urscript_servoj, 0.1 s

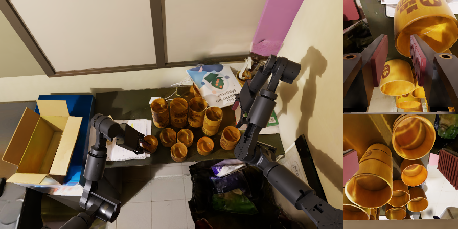R joints -25 95 147 -80 -35 129 64, 553 -289 216, -6 15 -99, -100 0 6, 86. L joints 31 107 -103 -80 -17 115 -123, 492 126 82, 2 -42 -91, 99 -8 6, 27. Camera 17 18 1270, 48 -2 -88, -7 -100 -2
servoj([-0.4371, 1.6617, 2.5684, -1.3951, -0.6057, 2.2443, 1.1186]) # right
rq_move(0) # right
servoj([0.5473, 1.8704, -1.7969, -1.3969, -0.3006, 2.0039, -2.1406]) # left
rq_move(174) # left

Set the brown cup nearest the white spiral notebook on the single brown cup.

servoj([0.5899, 1.8399, -1.7105, -1.3717, -0.3557, 1.9380, -2.1760]) # left
rq_move(172) # left
